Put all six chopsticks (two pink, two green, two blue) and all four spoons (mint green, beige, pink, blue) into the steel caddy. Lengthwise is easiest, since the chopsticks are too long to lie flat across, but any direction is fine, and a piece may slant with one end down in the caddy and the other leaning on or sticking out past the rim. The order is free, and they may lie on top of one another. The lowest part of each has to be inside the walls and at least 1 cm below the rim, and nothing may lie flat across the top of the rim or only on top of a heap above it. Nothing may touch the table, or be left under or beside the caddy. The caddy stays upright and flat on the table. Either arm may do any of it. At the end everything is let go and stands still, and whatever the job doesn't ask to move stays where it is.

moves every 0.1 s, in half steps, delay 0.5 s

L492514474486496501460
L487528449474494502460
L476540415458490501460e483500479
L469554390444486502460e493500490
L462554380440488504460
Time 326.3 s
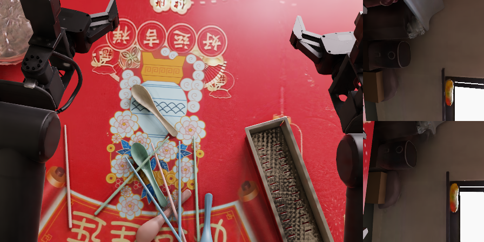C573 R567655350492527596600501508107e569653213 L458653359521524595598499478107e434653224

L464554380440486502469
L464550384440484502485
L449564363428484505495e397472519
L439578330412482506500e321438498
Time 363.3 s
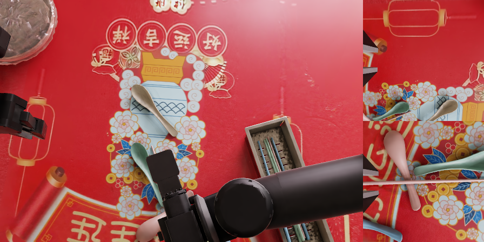C573 R501699252499600500594501534022e584621263 L434673295526597498596474493021e376593239

R504534502502494498500
R506538498
R502532498
R502518498500500500478e492496505
R500506498500500500478e496494506
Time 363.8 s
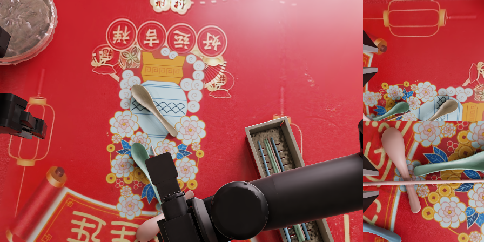C573 R501702252499600500594500535022e582621264 L434673295526597498596474493021e376593239

R500500500500498500488
hold
hold
hold
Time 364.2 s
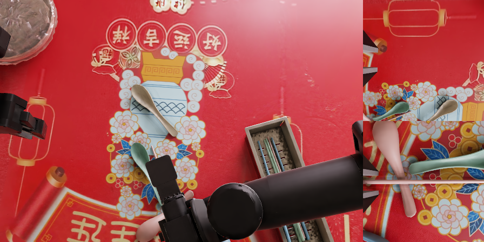C573 R502708253500600501593500536017e581622264 L434673295526597498596474493021e376593239

R500474498
R500450500
R509424509
R521410515
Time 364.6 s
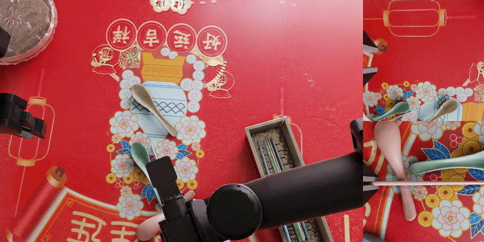C573 R502708252500600501593500537005e581621265 L434673295526597498596474493021e376593239

R525432516e531446518
R523460517e523448519
R519484511
R508496505
hold
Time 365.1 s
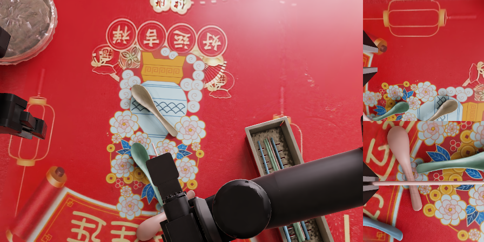C573 R504697252501600500593499537005e584617266 L434673295526597498596474493021e376593239

hold
hold
R526500500
R550500501502504500496
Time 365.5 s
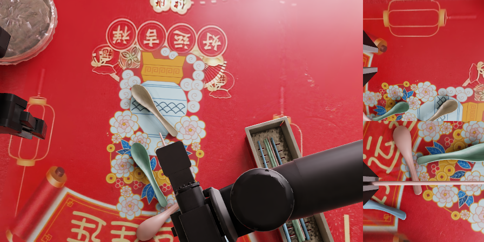C573 R508690255500600501593500537005e589609268 L434673295526597498596474493021e376593239

R590500502502506500496
R616500498502506502496e605454445
R632502501504508500496
R634500499504508500496
R634500501502508500496
R634500501502508500496
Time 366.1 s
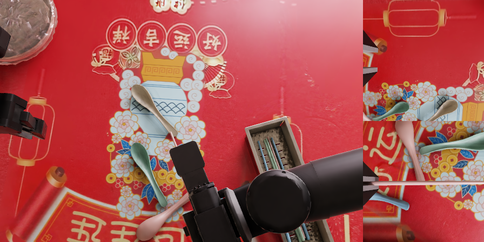C573 R515690255500600501593500536005e596607265 L434673295526597498596474493021e376593239

R615512504504508500496e563472392
R594524502502508500496e540486411
R556546500
R526564502
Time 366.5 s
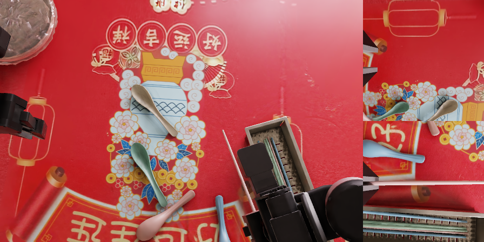C573 R541691255498600504595500532005e617597250 L434673295526597498596474493021e376593239

R508558495
R504546494
R500526496
R500510496
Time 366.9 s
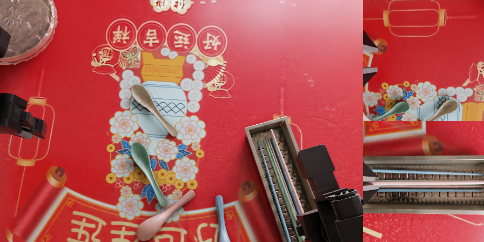C573 R562694255498600506596500528005e629591231 L434673295526597498596474493021e376593239

hold
hold
hold
R500500500500500500514
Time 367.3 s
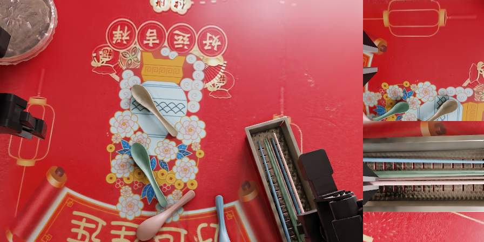C573 R564704256498600506596500527005e627595233 L434673295526597498596474493021e376593239

R500500500500500500512
R500472500500500500509
R498444500
R453438519502498500515
R410444534502494500515
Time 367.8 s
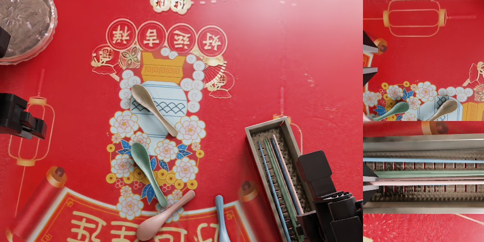C573 R564705255498600505596500527006e627595233 L434673295526597498596474493021e376593239

R376468540500488502510
R367490543500488500500
R362500541500488500500e402558601
R362502539498490500500e395556585
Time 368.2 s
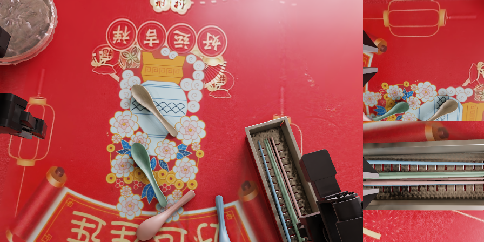C573 R563699255499600504596500527018e627593234 L434673295526597498596474493021e376593239

R360504537496490502500
R360502541500490502500
R365502543500490500500
R362502541498490498500
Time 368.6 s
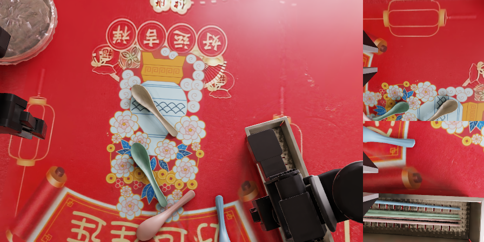C573 R539693262500600504594499533030e614598253 L434673295526597498596474493021e376593239

R376510538500492498500
R390516535500494500500
R433528522
R465532512e459528491
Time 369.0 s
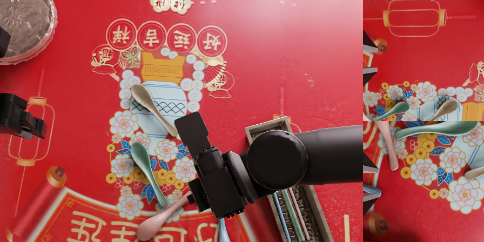C573 R511694270499600502592500540030e590607268 L434673295526597498596474493021e376593239

R492522505e487524489
R496506496
hold
hold
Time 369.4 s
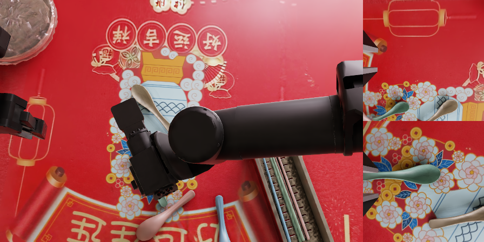C573 R488697277500600501590500544030e567610274 L434673295526597498596474493021e376593239

hold
hold
hold
hold
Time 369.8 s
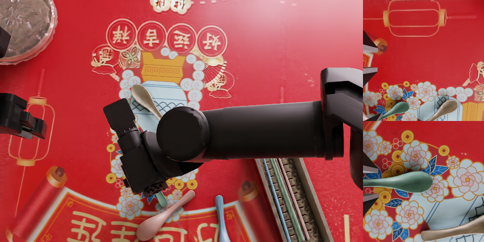C573 R485701277500600500590500544030e562613273 L434673295526597498596474493021e376593239

hold
R500518502500498500500
R500538502
R502542498
R502538496e493530482
R502522496500498500470e497524486
R500508494498500500470
R498500500498500500482
R498500500500500500486
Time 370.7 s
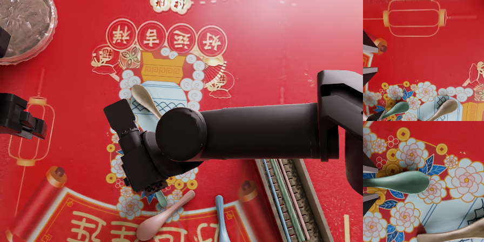C573 R485705278500600501589500545030e561614273 L434673295526597498596474493021e376593239

R500500500500500500486
R500500498500500500486
R500474498
R500450500
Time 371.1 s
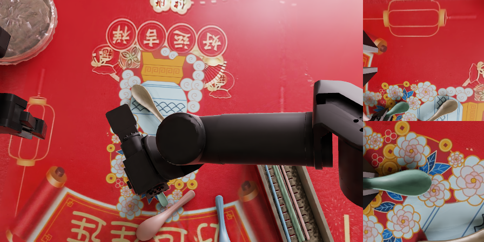C573 R485709278500600501589500546015e560617271 L434673295526597498596474493021e376593239

R508424505
R522414503e549476509
R528436504e548478505
R526462500
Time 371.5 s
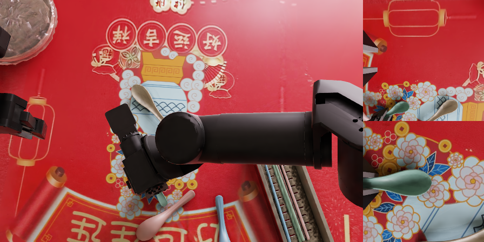C573 R485708277501600500589499546015e561617271 L434673295526597498596474493021e376593239

R518482501
R504494502
hold
hold
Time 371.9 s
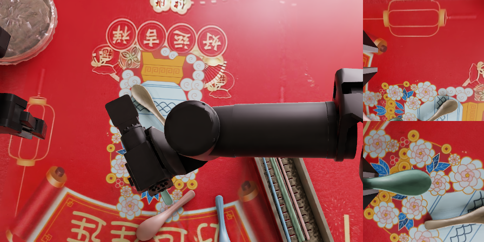C573 R489694277501600500589499546015e567613273 L434673295526597498596474493021e376593239

hold
R528498502500506500490
R556498504500510500490
R601500509500516500490
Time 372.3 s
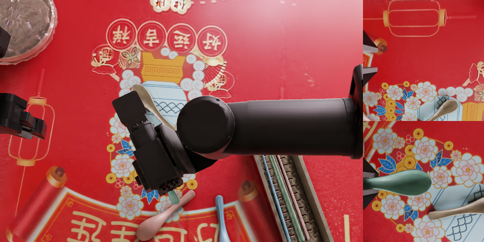C573 R492691277500600500589499546015e572611273 L434673295526597498596474493021e376593239

R627500508498518500490
R643500509498522500490e623466454
R643498509500522500490e617462444
R647498510500522498490
R647500506498520498490
R631508507500518498490
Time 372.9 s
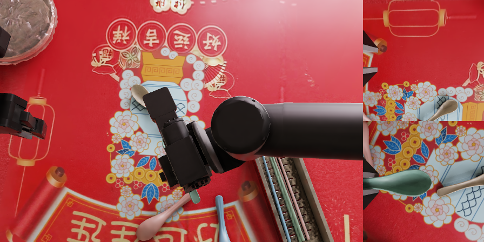C573 R506691278500600500592500538015e585609269 L434673295526597498596474493021e376593239

R615516506500518498490
R570544499498512500490
R536568500
R511566491e490536495
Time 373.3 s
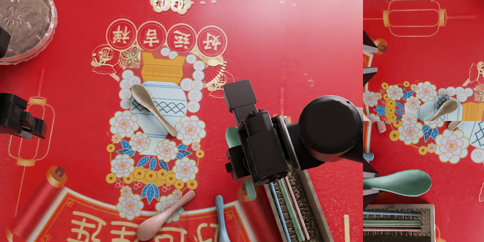C573 R535691281500600499597500523015e608603258 L434673295526597498596474493021e376593239

R506554494e488534497
R498528496
R498508496
hold
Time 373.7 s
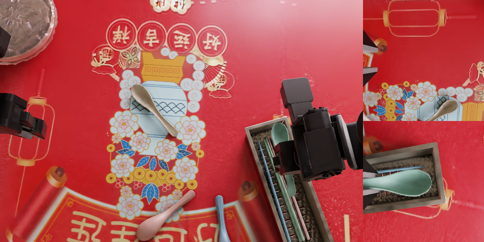C573 R554696283500600500599500514015e618600248 L434673295526597498596474493021e376593239

hold
R500500500500500500514
R500500500500500500509
R500478500500500500507
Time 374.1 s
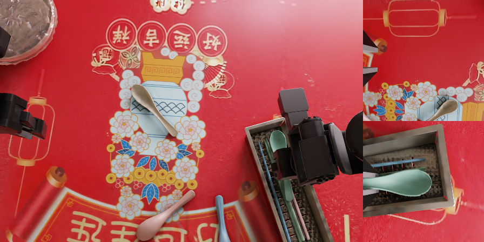C573 R555705282500600499599500513015e616605248 L434673295526597498596474493021e376593239

R500456500
R475440484502500500507
R449436463502500500507
R422464439502498502505
R409494428
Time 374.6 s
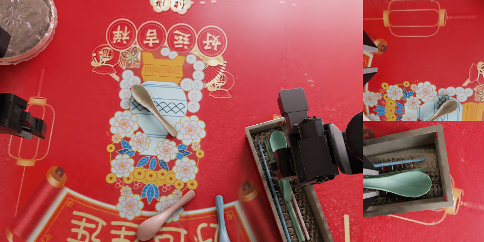C573 R555704281500600498599500513023e616604248 L434673295526597498596474493021e376593239

R400510412
R402512412
R417520425498500502500
R430530436
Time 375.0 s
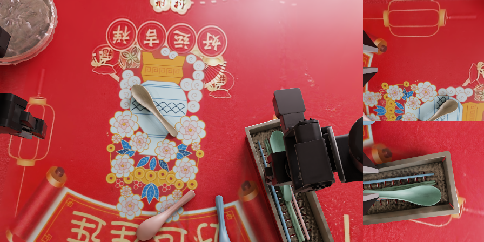C573 R549694277501600500599499512029e617603247 L434673295526597498596474493021e376593239

R459536459
R482536475
R497522492
R500508494e495496508
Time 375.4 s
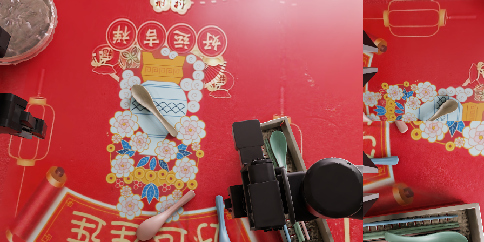C573 R530695262501600501599499512030e610612249 L434673295526597498596474493021e376593239

Re497492510
hold
hold
hold
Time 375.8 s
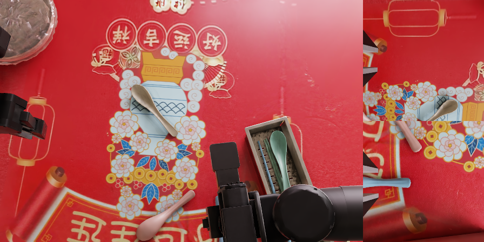C573 R522700256500600501599500512030e604620250 L434673295526597498596474493021e376593239

hold
R500520498
R502538498500504500500
R504542498
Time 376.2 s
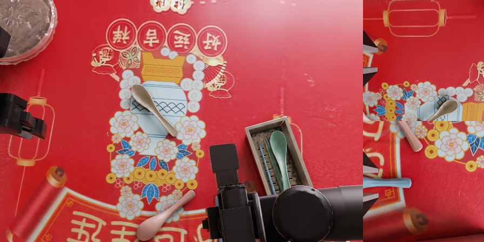C573 R522701255500600500599500512030e604619251 L434673295526597498596474493021e376593239

R502538496
R502520500500500498470
R504508500500500498470
R502502500500500500482
R502502500500500500486
R502502500500500500486
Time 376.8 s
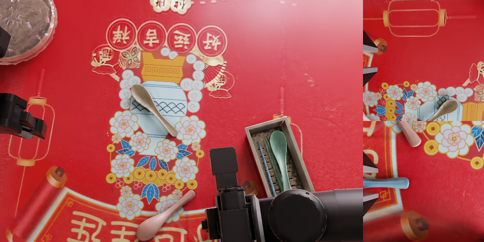C573 R522707255500600501599500510030e602621250 L434673295526597498596474493021e376593239

R502500502500500500486
R502476502
R502450500
R507424510
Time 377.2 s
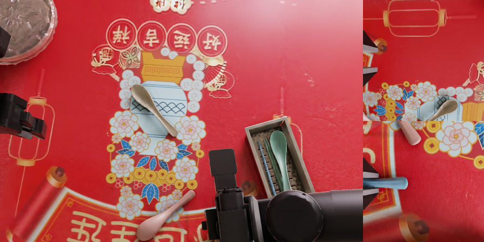C573 R522709255500600500599500510016e602622250 L434673295526597498596474493021e376593239

R517412519e531446514
R524432525e529446514
R526458524
R517484511
R502494504
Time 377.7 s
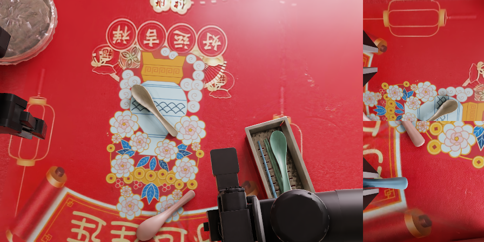C573 R523703254501600499599499511016e604619250 L434673295526597498596474493021e376593239

R496496500
R498498502
hold
hold
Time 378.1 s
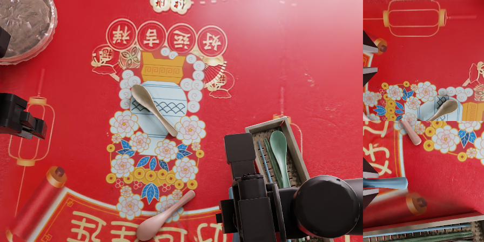C573 R528692258500600500599500510016e609611252 L434673295526597498596474493021e376593239

hold
R525498508
R549498515
R592498526500500498490
R618498532500498498490
R625504536500500498490
R615510535500500498490
R578536523
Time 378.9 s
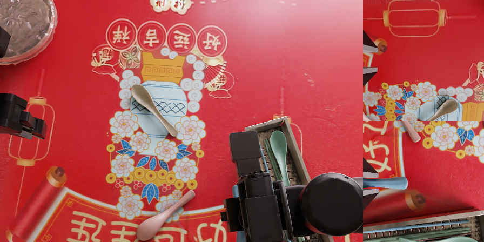C573 R531691259499600500599501511016e612608250 L434673295526597498596474493021e376593239

R543560511
R516560495
R505550492
R500526496
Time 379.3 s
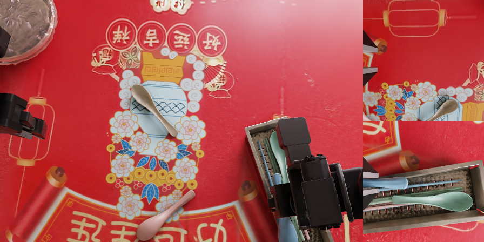C573 R552691265499600500599501513016e623599240 L434673295526597498596474493021e376593239

R502510494
R500502496
R500502496
R502502496
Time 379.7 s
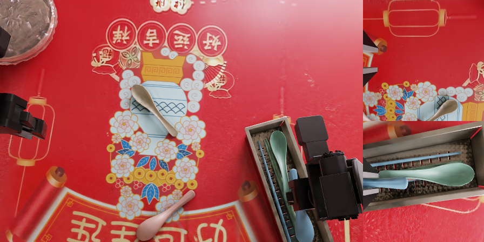C573 R560701268500600500599500513016e624599238 L434673295526597498596474493021e376593239

R502502496
hold
hold
hold
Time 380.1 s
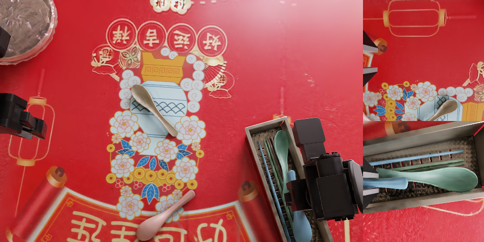C573 R560703267500600500599500513016e623600239 L434673295526597498596474493021e376593239

hold
R500500500500498500514
R500500500500498500509
R496472502500498500506
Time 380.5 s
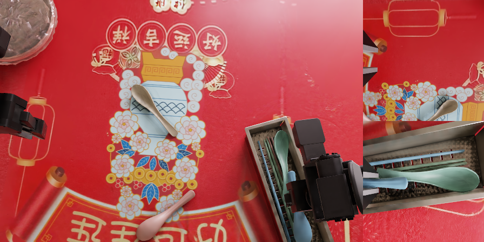C573 R560703267500600500599500513016e623600239 L434673295526597498596474493021e376593239

R494442504
R450444539508490503507
R410458568512480505507
R383478580512474505505
R379494584514474505500
R377500582514474507500e411536580
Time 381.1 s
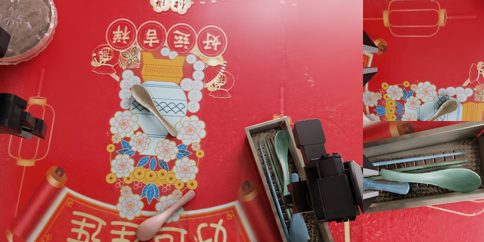C573 R560700266500600499599500513024e623599240 L434673295526597498596474493021e376593239

R377500584512474507500e404534570
R377502582512474505500
R377500582512474505500
R377498582512474505500
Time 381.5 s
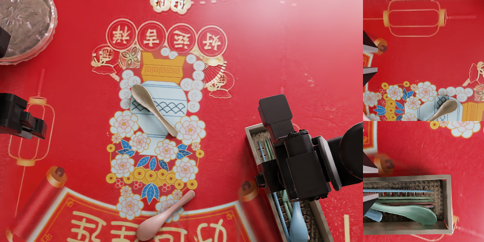C573 R542694278497600506596501527030e614600251 L434673295526597498596474493021e376593239

R379498586514474505500
R391506577512478505500e388508531
R404516570510480503500e393512517
R437526540506488504500
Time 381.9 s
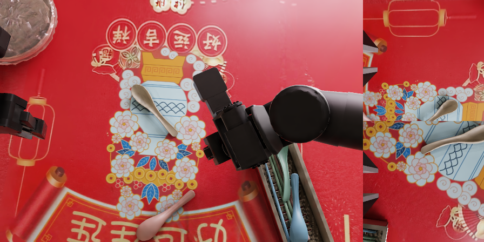C573 R517694295491599513589502545030e594606266 L434673295526597498596474493021e376593239

R465530520504494502500
R492524507
R498508500
hold
